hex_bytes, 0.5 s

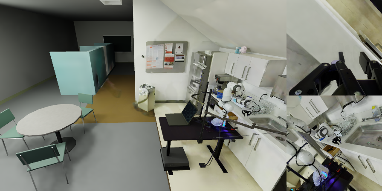R 1704 1238 1919, 7 99 -8, -71 11 70, 33. Camera 2036, 0 41 91, 100 0 0

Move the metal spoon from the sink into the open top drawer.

9E11578D07807AF598A1A
